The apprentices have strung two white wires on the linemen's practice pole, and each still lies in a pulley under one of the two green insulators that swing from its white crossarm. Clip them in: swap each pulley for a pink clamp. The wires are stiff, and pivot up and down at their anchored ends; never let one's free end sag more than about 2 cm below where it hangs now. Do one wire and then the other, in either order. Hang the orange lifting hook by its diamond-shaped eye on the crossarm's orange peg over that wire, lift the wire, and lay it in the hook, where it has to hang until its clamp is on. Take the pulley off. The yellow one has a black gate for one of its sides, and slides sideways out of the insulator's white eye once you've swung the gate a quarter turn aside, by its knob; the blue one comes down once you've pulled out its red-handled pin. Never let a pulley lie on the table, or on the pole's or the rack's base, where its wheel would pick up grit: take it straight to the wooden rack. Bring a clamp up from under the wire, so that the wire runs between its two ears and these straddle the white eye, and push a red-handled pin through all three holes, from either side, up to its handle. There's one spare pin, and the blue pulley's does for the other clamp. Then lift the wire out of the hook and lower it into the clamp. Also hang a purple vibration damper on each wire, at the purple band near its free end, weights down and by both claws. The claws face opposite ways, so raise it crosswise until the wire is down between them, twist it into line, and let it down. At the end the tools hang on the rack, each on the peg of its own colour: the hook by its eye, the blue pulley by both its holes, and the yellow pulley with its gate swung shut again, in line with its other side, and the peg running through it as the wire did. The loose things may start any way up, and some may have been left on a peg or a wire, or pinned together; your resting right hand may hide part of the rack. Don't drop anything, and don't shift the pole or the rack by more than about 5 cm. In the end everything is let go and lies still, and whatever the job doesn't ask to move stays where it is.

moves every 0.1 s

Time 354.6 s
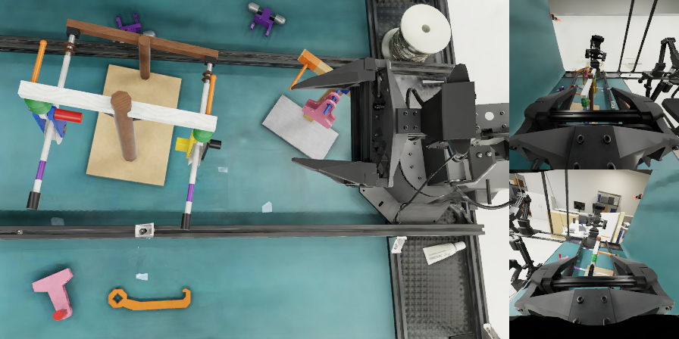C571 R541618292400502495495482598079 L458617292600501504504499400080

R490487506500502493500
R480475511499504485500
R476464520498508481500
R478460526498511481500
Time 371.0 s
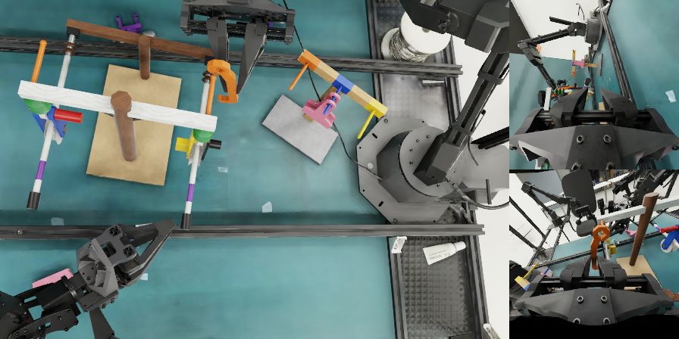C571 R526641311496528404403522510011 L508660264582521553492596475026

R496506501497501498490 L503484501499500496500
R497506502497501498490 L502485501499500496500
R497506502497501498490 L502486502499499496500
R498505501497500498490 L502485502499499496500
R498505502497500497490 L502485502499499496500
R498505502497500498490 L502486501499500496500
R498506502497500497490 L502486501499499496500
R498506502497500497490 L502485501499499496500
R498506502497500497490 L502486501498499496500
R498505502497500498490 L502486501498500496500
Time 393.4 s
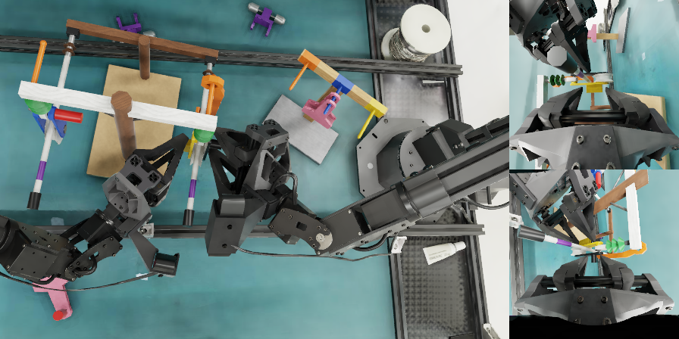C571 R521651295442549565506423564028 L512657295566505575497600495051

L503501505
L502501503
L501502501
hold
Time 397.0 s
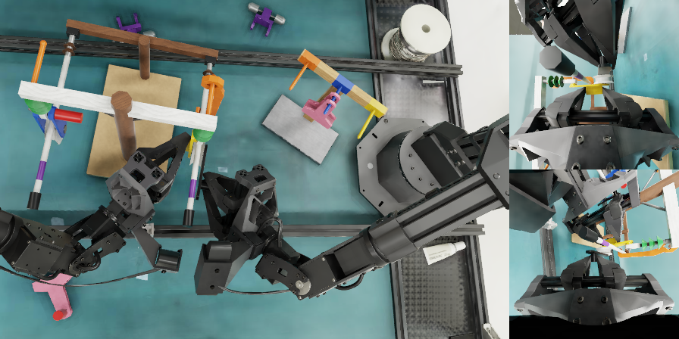C571 R520663283443549566508423564009 L512657295567505574498600496035

R501502496
R501502496
R501502496
R501502496
R501502496
R501502498
R501502498
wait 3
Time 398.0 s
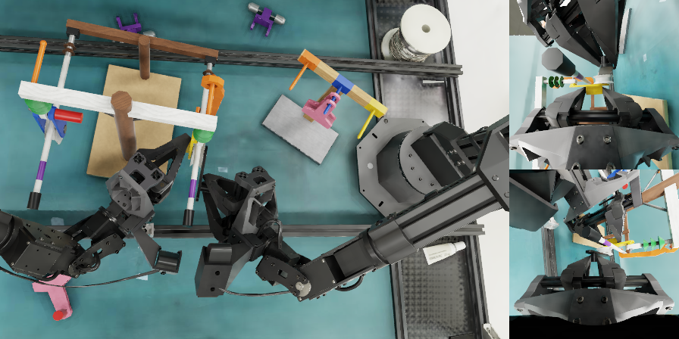C571 R520664283442549565507423564009 L513657295567505574498600496035

R500500499500500499516
R500500499500500500516
R500500500500500500510
R499499503
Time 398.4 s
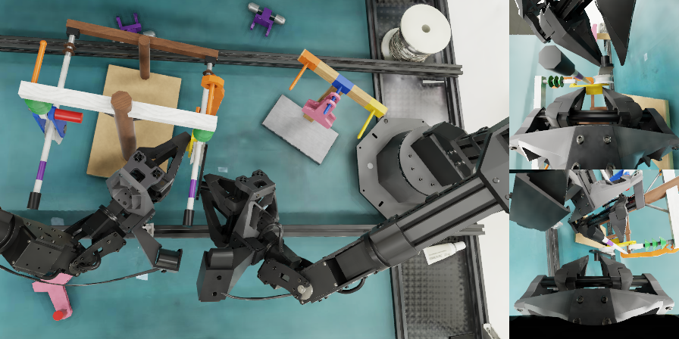C571 R520664281442550564506424564024 L513657296567505574498600496035

R499499504
R499499504
R499499504
R499499504
R501497502
R503496500
R505494498
R506494497
R506492495
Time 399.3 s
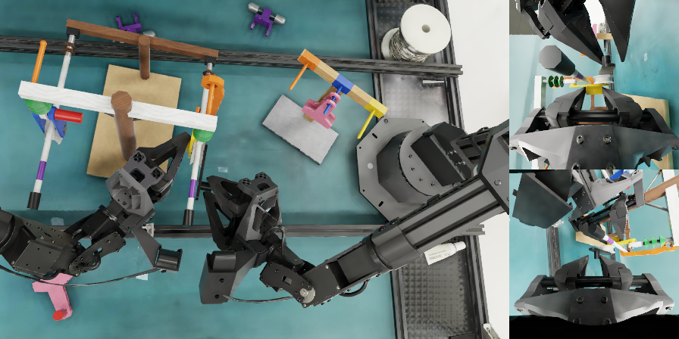C571 R521664281442549565506423564024 L512657296567505574498600496035

R505491495
R505490495
R505489495
R505489494 L500500501
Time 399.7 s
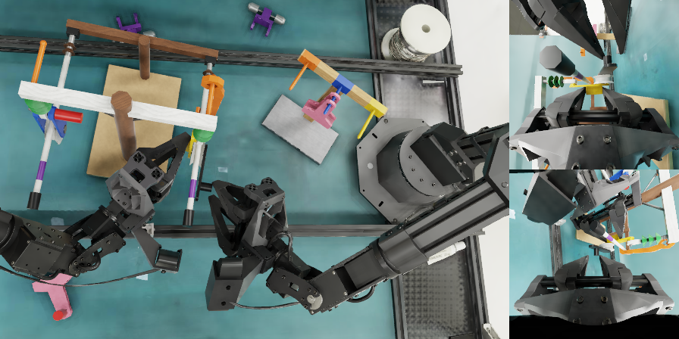C571 R523663279442549565506423564024 L512657295567505574498600496035

R505489495
R503490496
R501492499 L500499501
R499493500
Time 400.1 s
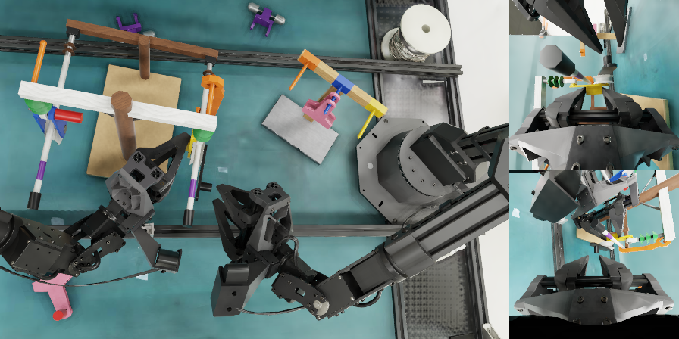C571 R525662277442549565505423563024 L512657296567505574498600496035

R499493501 L497499501
R499493501 L495499502
R499493501 L494499501
R499493500 L494499501
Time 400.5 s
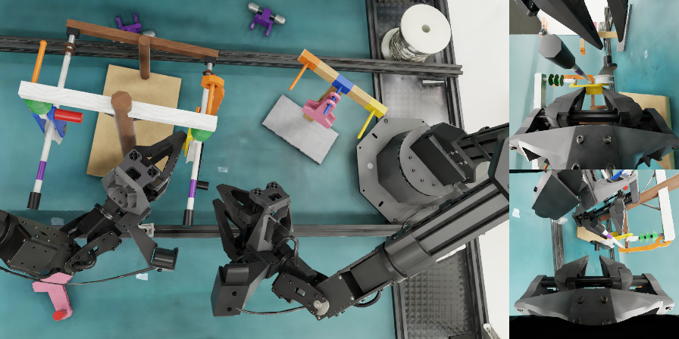C571 R525662277442549565506423564024 L511657296567505574498600496035

R499493501 L493500500
R499495500 L493500499
R499495500 L493500499
R499496500 L493501499
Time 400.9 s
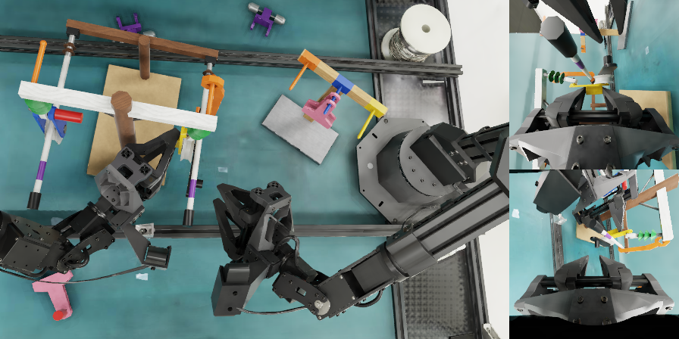C571 R525662278442549565506423564024 L509657297567504575498600496035

R499496500 L495501499
R499496500 L497501499
R500500500500500500500 L500500500
R500500500
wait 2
L501501499500500502490
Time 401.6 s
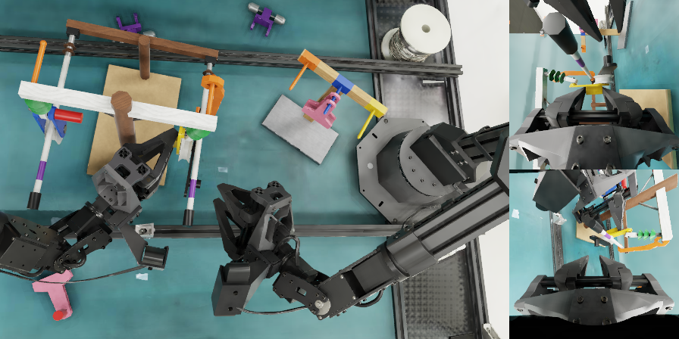C571 R525661278442549565506423564024 L508657296567504574498600496035

L503501499501499503490
L504501499501498504490
L506500497500498503490
L508501497500499503490
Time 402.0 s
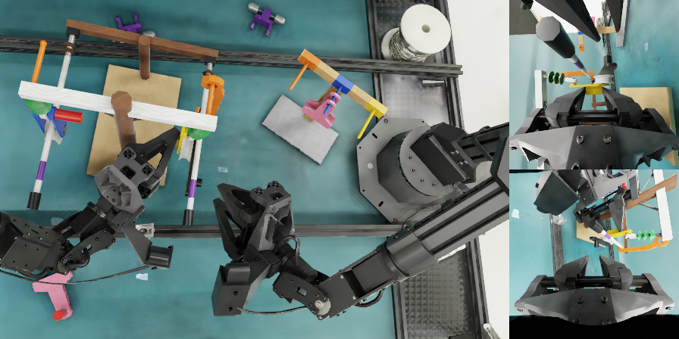C571 R525661278442549565506423564024 L509657297565507576493600497035

L508501496501499503490
L507501496
L506501497
L505501497
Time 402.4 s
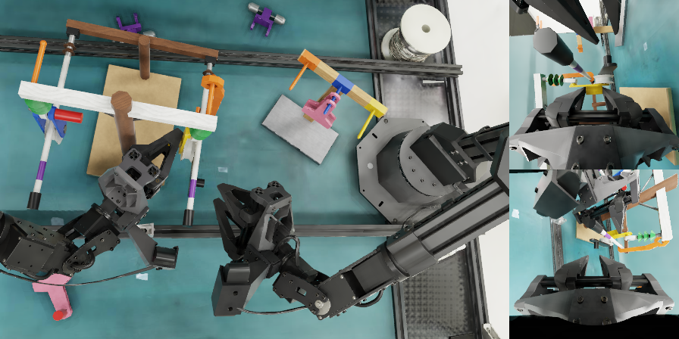C571 R525661278442549565506423564024 L509657297564508577491600497035

L504501497
L504501497
L504501497
L504501497
L504501497
L503500498
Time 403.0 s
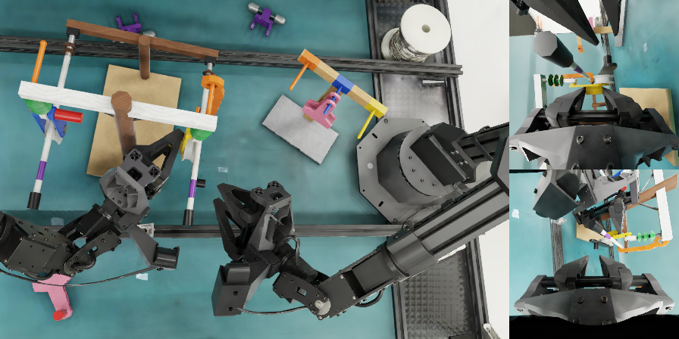C571 R525661278442549565506423564024 L510657296564508577491600497035

L503500498
L503501498
L503500498
L503500498
L503500498
L502500498
hold
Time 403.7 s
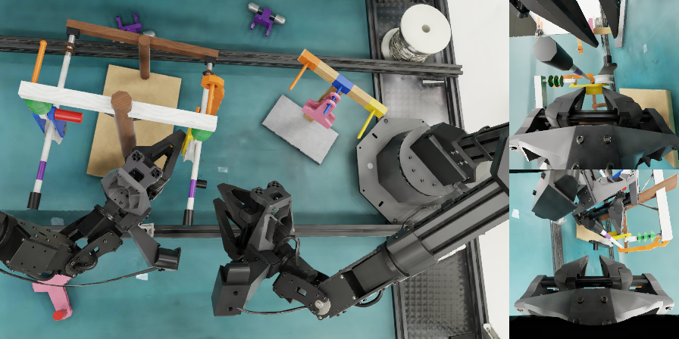C571 R525661278442549565506423564024 L510657296564508576491600498035

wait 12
L500499500
L500498500
L500498500
L500498500
L500498500
L498498500
L496498500
L495498500
L493498500
L491498501
L490498501
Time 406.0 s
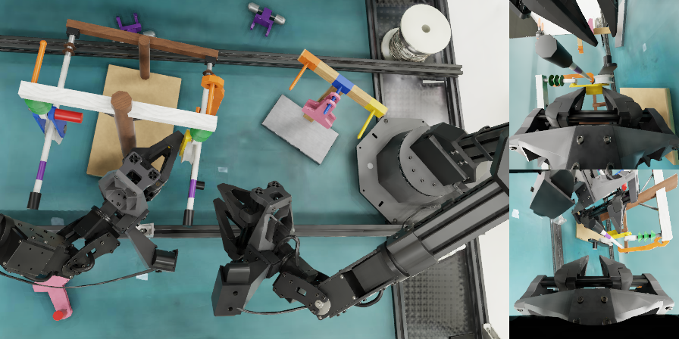C571 R525661278442549565506423564024 L509657296564507576491600499035

L490499502
L490498502
L492498502
L494499501
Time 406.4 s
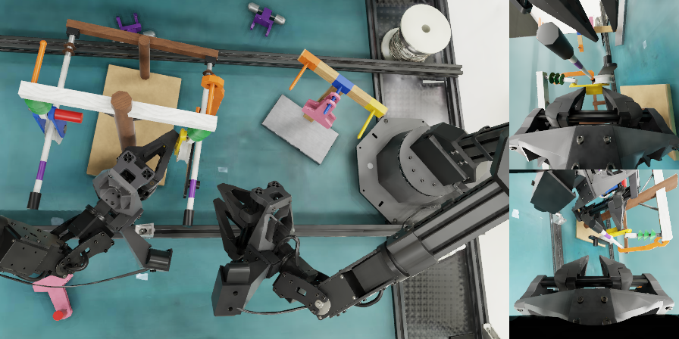C571 R525661278442549565506423564024 L508656296565507576491600499035

L495500501
L495500501
L495500501
L496499502
L496499502
L496500502
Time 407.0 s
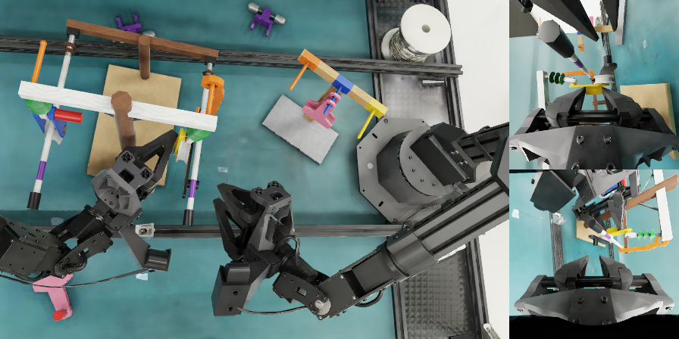C571 R525661278442549565506423564024 L507656296565507576491600498035

L497500501
L497500501
L497499501
L497500501
L497500501
L497500501
L497499501
L497500501
L497500501
L497500501
L497500501
L497500501
L498500502
L499500501
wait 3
L501500501499500501490
L503500501
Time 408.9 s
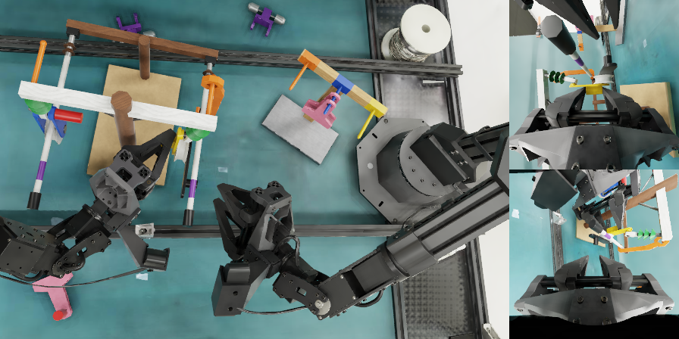C571 R525661278442549565506423564024 L507656296565508576491600497035

L504500499
L506500500499499501490
L507500499
L508499499
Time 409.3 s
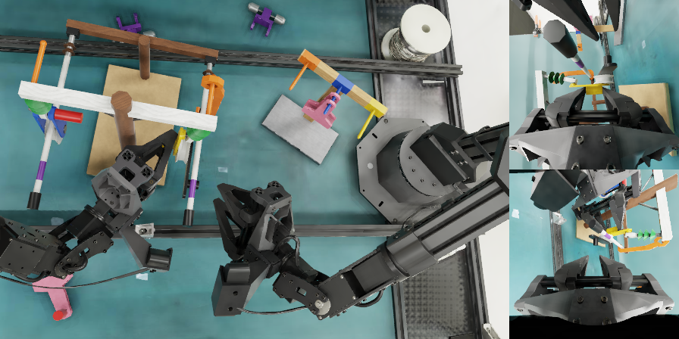C571 R525661278442549565506423564024 L507656296564510577490599496035

L507499498
L506499499
L505500500
L506500500
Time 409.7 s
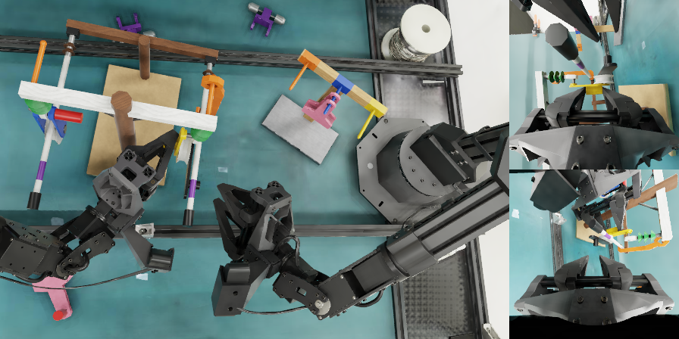C571 R525661278442549565506423564024 L508656296563510577490599495035

L506500499
L506500499
L505499499
L505499499
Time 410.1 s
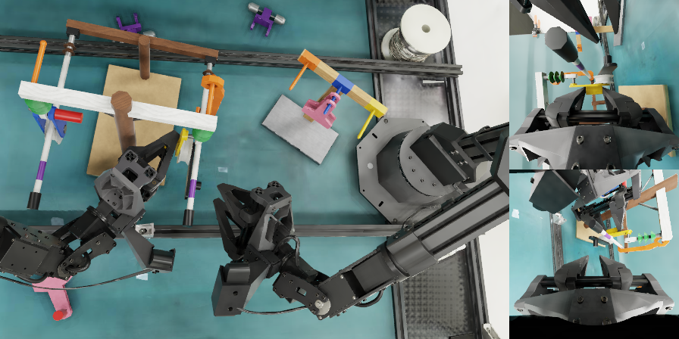C571 R525661278442549565506423564024 L508656296563510577490599495035

L504499499
L504500500
L504500500
L503499500
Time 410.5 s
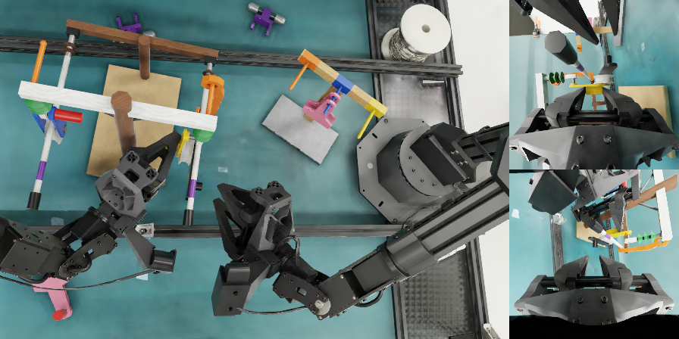C571 R525661278442549565506423564024 L509657295564510576490599496035

L502499500
L502499500
L502499500
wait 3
L502499501
hold
hold
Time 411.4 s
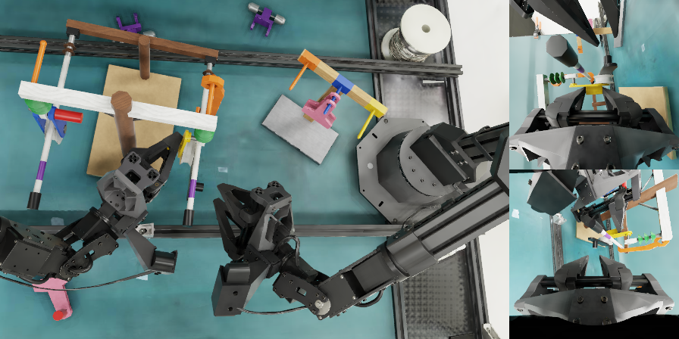C571 R525661278442549565506423564024 L509656295564510576490599496035

hold
hold
hold
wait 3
R495492498497499508500 L497499499
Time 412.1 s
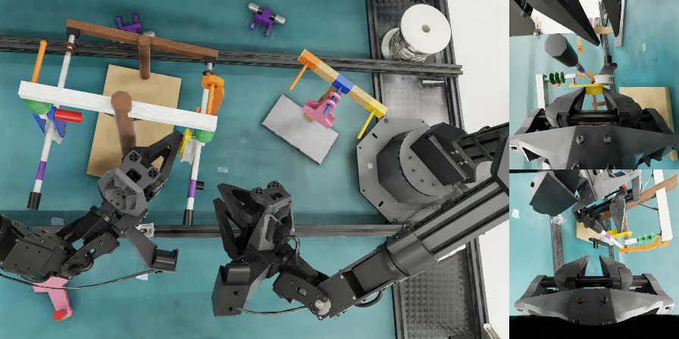C571 R524661277442549565507423564024 L509656296564509576490599496035

R489485494493497515500 L494500500
R490480492491496519500 L491500501
R494479491491496520500 L489500500
R501479491491495520500 L491497488
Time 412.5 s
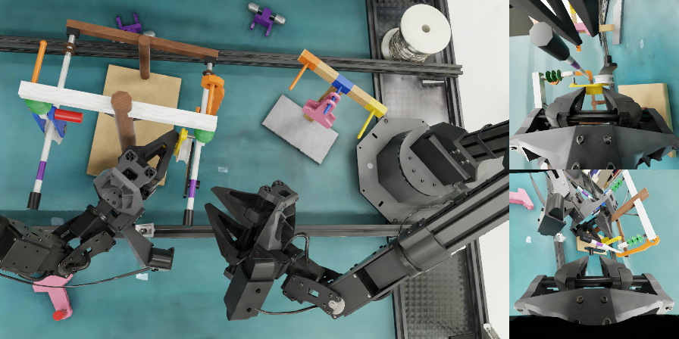C571 R521654275429540558521434572024 L508658296563510577489599497035

R505480492491494520500 L493495477
R505481493492494519500 L482487473499501497490
R504482495492493519500 L472481474500500494490
R502489498496495513500 L477483485500500495490
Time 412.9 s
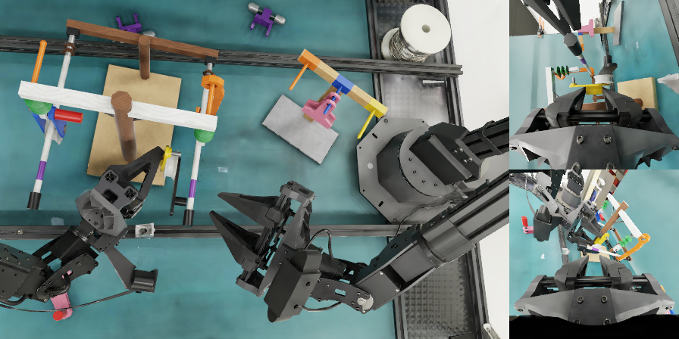C571 R523648272417528548529448580024 L502655288564508577492600497035

R501491499497495511505 L478476491500500492490
R499492499497495511505 L477469494499500490490
R498491499496495512500 L476463493499500488490
R496492499496494512500 L480460488498501487490
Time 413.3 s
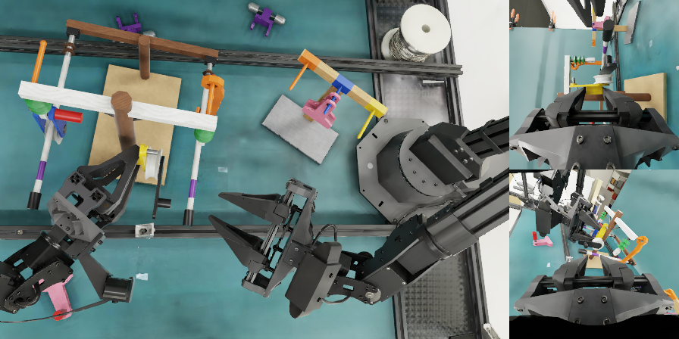C571 R522645270411518541531458585028 L496645286564501577503600496035

R495492499496494513500 L484459486497501487490
R495493501497495513500 L487458486497501486490
R493494502497495513500 L487458487497501486490
R492497502498495513500 L487456487497501485490
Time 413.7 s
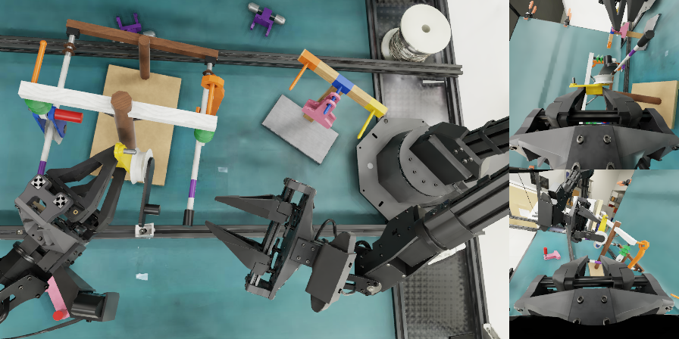C571 R520640268406504533530469590028 L492632283564494577517598494035

R492499503498496512500 L487455487497501485490
R491498501498495514500 L491469490498502490490
R490497499496494517500 L495483494498502494490
R489496498496493518500 L498493497499501497490
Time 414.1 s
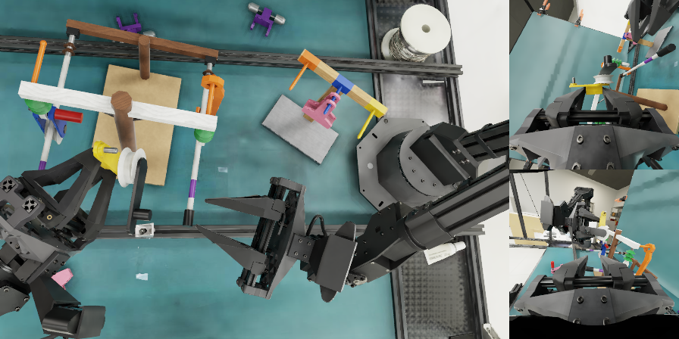C571 R517638267404486525527482594028 L490624280564489576526596492035

R489495497495492518500 L499495498
R488493496495492518500 L498494498
R487489495494492519500 L499495498
R487486495494492518500 L499496498
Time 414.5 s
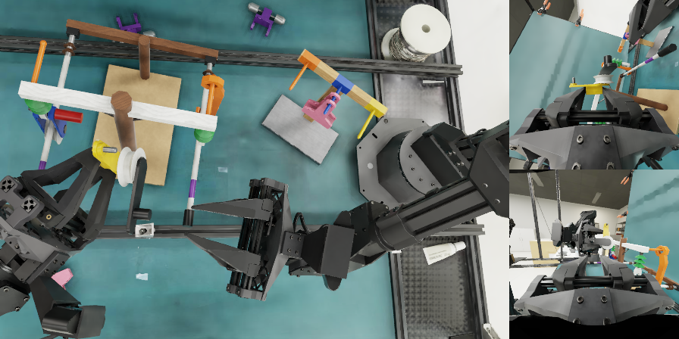C571 R513633264407466516518495598028 L490624280563489577526596492035

R488486496494493516500 L499496498
R489490499496495512500 L499495498
R489493502498498507500 L499495498
R489496503499500503500 L499495498
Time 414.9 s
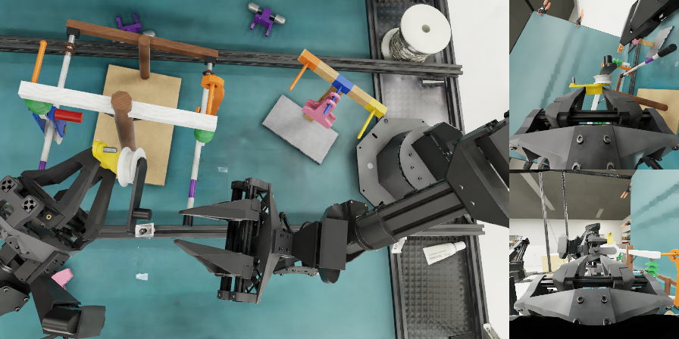C571 R510629262412454511511502599028 L490624280563489577526596492035

R489498504 L499495498
R489499505 L499496498
R490500505500501500500 L499496498
R490500505 L499496498
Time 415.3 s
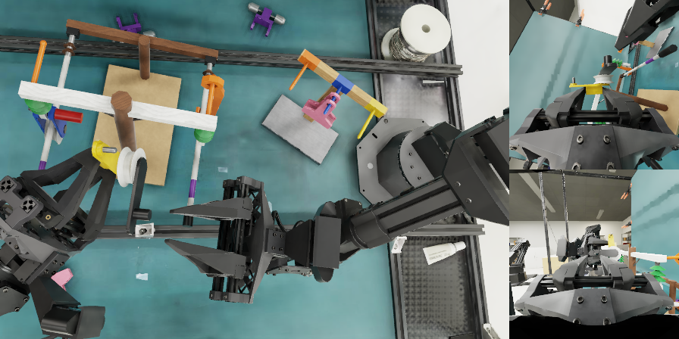C571 R508627262412453511511503599028 L490624280563489576527596492035

R490499506 L499497498
R492501505 L499497499
R495503505 L499498498
R497503505
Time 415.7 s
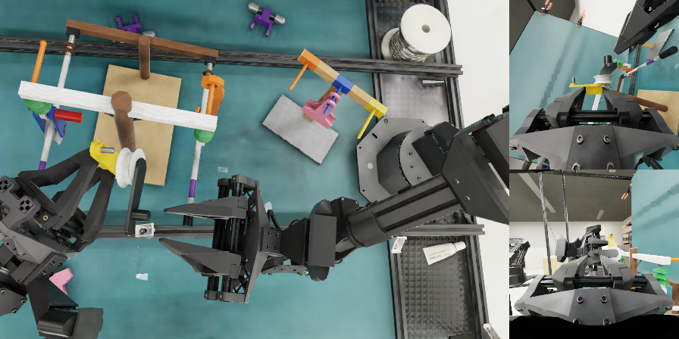C571 R506626263412453511510504599028 L489623280564489576528596491035

R497503505
R497503505
R497503505
R497503505
R497504505
R497503505
R497502505
R497503505
R497502505
R497503505
R497503504
R498503502
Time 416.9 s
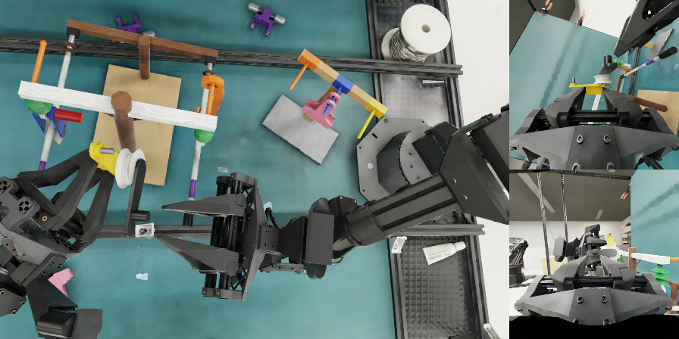C571 R506627263412453511511503599028 L489623280564489576528596491035

R499502501
hold
hold
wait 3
R502497501500500495500
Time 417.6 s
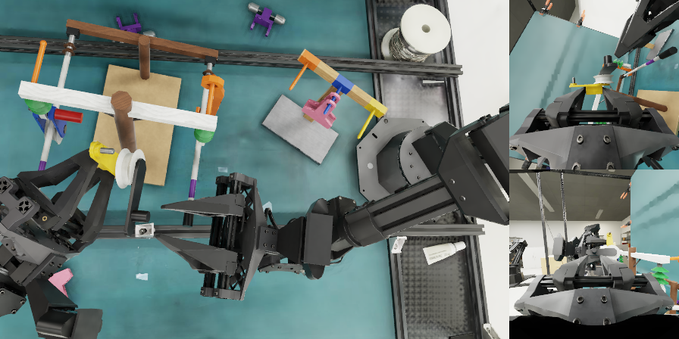C571 R505627264412455512512503599028 L489623280564489576528596491035

R504494501499500489500
R507488500498499486500
R509488498498498485500
R507492497519506488500
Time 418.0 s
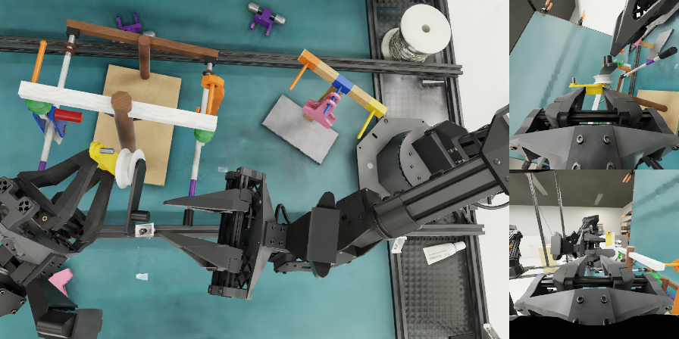C571 R506625265406469513515498599028 L489623280564489576528596491035

R505496498541513491500
R504498498553516493500
R504498498555516493500
R504497498556516494500
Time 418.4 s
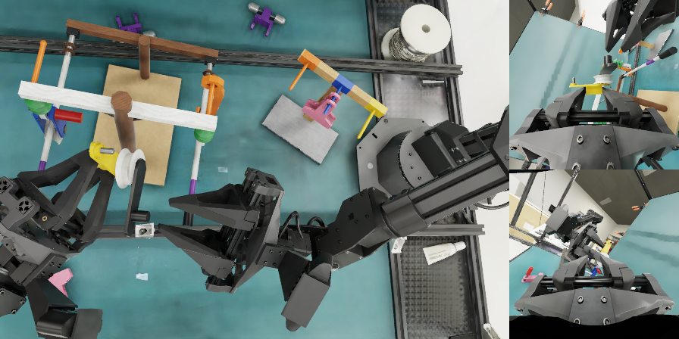C571 R506625265405472514529435570028 L489623280564489576528596491035

R504497497555516494500
R504497498555516494500
R504497498555516494500
R504497498555516494500
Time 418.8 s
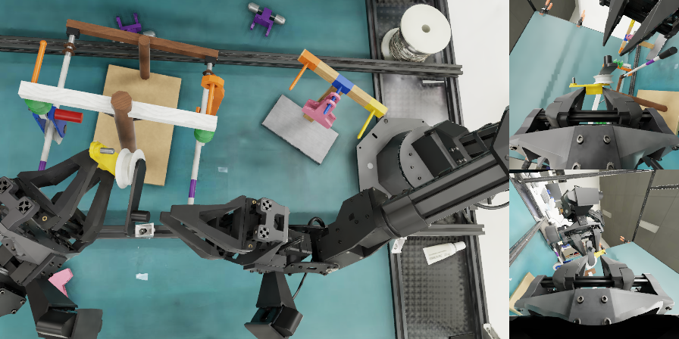C571 R506625265405472514528404500028 L489623280564489576528596491035

R504497498555516494500
R503498498555515494500
R503498498555515494500
R503498498556516494500
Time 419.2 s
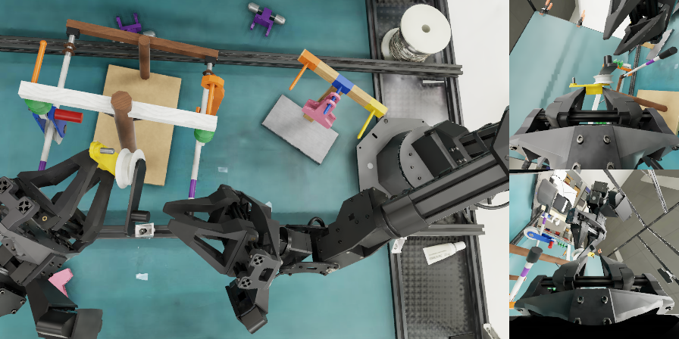C571 R506625264405472513511429430028 L489623280564489576528596491035

R503498499556516495500
R503498499556516495500
R503498500556516494500
R503498500535510497500
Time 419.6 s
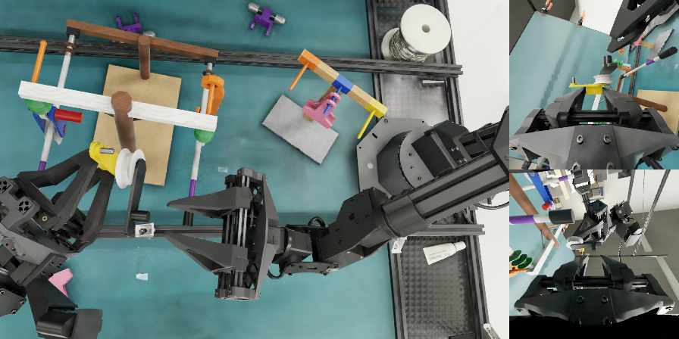C571 R506625264405472513489490401028 L489623280564489576528596491035

R503498500513503499500
R503497499
R503497499
R503497499
R503497500
R503497500
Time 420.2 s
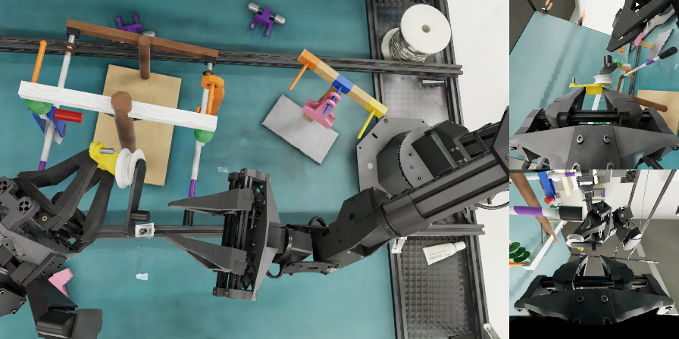C571 R506625264405472513488497401028 L489623280564489576528596491035

R503498500
R502498500
R502497500
R502497500
R502498500
R502497500
R502497500
R502498500
hold
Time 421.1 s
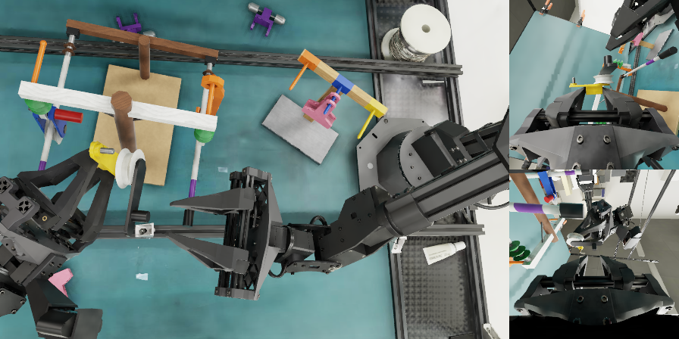C571 R507624264405472512488497401028 L489623280564489576528596491035

hold
hold
R493500501
R487502501
R484503501
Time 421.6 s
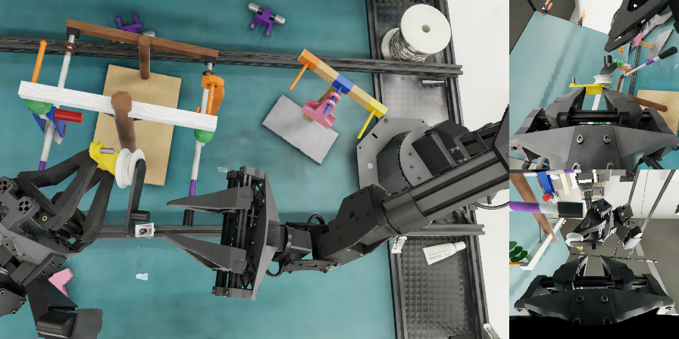C571 R505624264405471512488497401028 L489623280564489576528596491035

R484503502
R485502500
R487502500
R489503499
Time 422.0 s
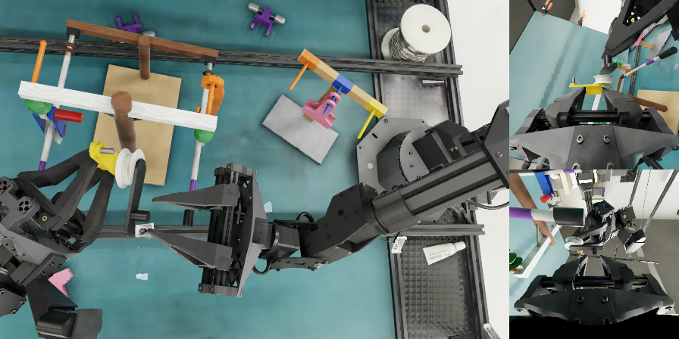C571 R502624265405471512488498401028 L489623280564489576528596491035

R490502499
R489500500
R488500500
R491501500
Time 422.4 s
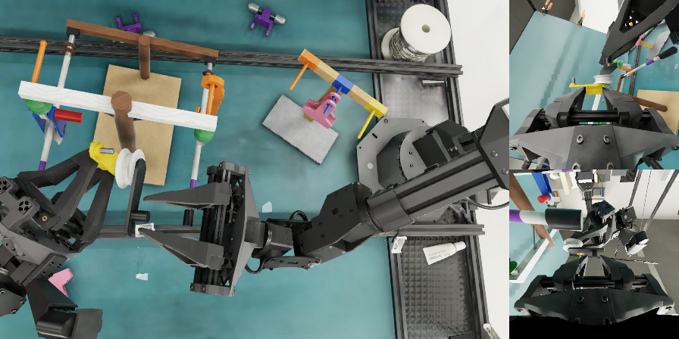C571 R500623265405471512488498401028 L489623280564489576528596491035

R494502500
R496502499
R496502499
R496502499
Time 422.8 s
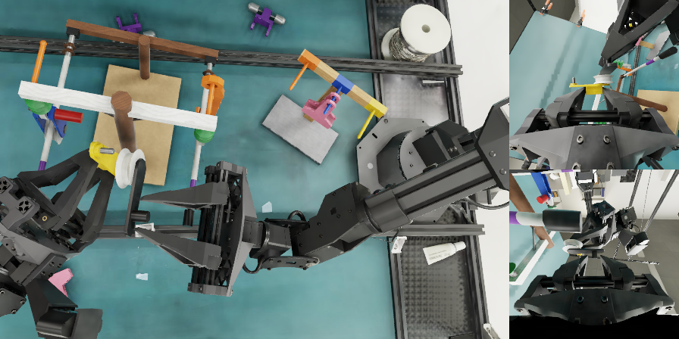C571 R499623265405471512488498401028 L489623280564489576528596491035

R497502500
R498502499
hold
R499500500500500500479
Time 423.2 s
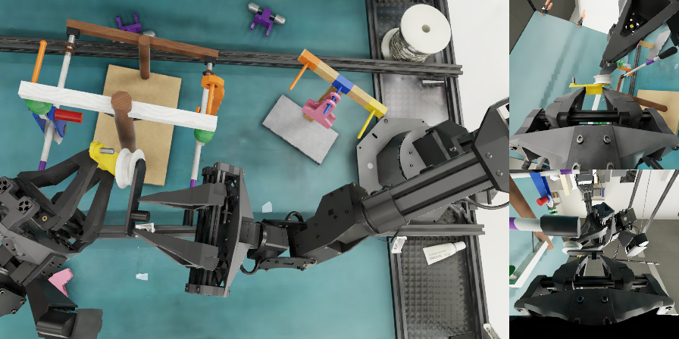C571 R498624265405472512488497401024 L489623280564489576528596491035

R500500501500501500479
R500500501500501500489
hold
hold
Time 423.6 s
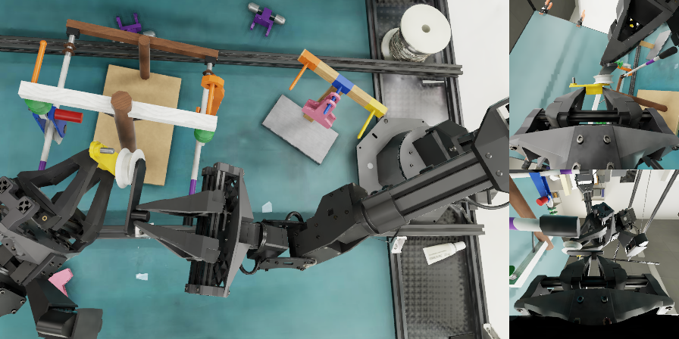C571 R498624265405472512488497401012 L489623280564489576528596491035

hold
R500500500500500500504
hold
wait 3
R499496501492503501500
